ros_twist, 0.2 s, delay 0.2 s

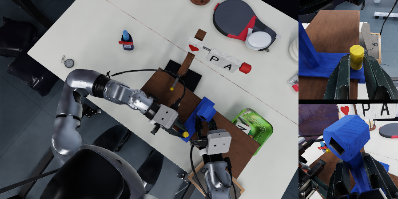R 291 -111 271, 71 68 -17, 69 -72 0, 20. L 228 -100 208, 4 -95 -30, -100 -3 -4, 15. Camera 137 -44 833, 18 13 -98, 59 -81 0

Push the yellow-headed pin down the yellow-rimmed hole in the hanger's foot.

right_twist: {linear: {x: 0.000, y: 0.000, z: 0.002}, angular: {x: 0.00, y: 0.00, z: 0.00}}
right_gripper: {position: 0.000}
left_twist: {linear: {x: 0.001, y: -0.002, z: -0.008}, angular: {x: 0.01, y: 0.02, z: 0.01}}
left_gripper: {position: 0.029}
